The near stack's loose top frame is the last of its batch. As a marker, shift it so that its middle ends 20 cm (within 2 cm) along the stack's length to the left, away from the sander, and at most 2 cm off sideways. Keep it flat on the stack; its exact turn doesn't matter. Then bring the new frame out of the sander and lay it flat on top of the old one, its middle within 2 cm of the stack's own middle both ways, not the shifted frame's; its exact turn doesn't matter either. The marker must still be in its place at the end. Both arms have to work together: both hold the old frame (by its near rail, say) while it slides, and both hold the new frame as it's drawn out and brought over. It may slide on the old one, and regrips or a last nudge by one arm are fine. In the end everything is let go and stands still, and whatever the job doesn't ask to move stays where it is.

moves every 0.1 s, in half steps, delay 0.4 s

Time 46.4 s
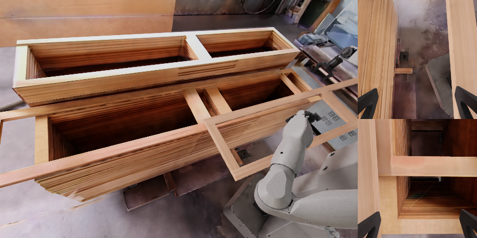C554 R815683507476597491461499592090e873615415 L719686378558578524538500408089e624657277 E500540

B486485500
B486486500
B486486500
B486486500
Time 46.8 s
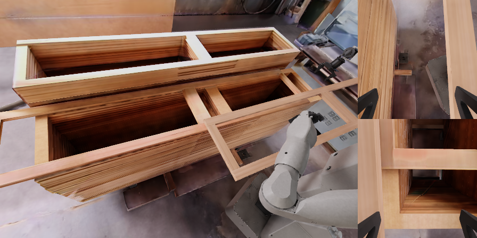C554 R820683507476597491461499592090e878615415 L723686378558578524538500408089e629657277 E500540

B487485500
B487485500
B487485499
B486485500
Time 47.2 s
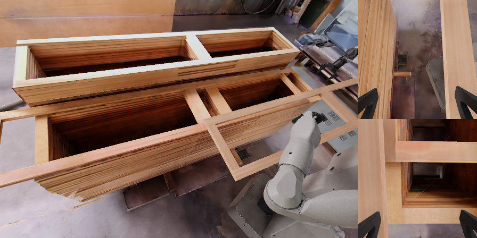C554 R826683508476597491461499592090e884615415 L729686378558578524538500408089e635657277 E500540

B486485500
B486485499
B487485500
B487485500
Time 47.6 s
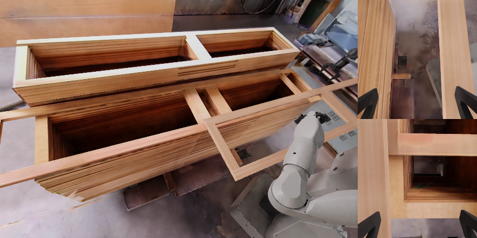C554 R830683508476597491461499592090e888615415 L733686378558578524538500408089e639657277 E500540

B487485500
B486486500
B486486500
B486486500
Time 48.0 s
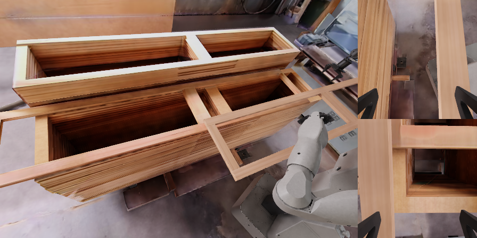C554 R836683508476597491461499592090e894615416 L739686378558578524538500408089e645657278 E500540

B487485499
B487485499
B487485500
B486485500
